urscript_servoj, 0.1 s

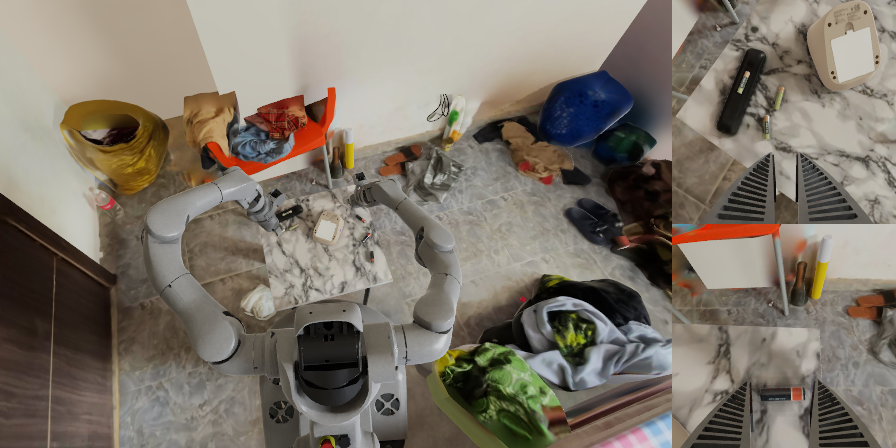R joints 11 -27 -72 -58 84 -47 -21, 716 -138 21, 48 13 -87, 26 -97 0, 66. L joints -58 40 128 -91 -102 55 -2, 536 186 117, 12 -12 -99, -70 -71 0, 24. Camera -164 -7 1408, 48 -3 -87, -6 -100 -1
servoj([0.1865, -0.4767, -1.2530, -1.0182, 1.4674, -0.8281, -0.3678]) # right
rq_move(115) # right
servoj([-1.0157, 0.7056, 2.2294, -1.5966, -1.7775, 0.9581, -0.0424]) # left
rq_move(204) # left

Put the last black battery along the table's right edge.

servoj([0.1943, -0.5020, -1.2319, -1.0691, 1.5000, -0.8586, -0.4091]) # right
rq_move(113) # right
rq_move(199) # left
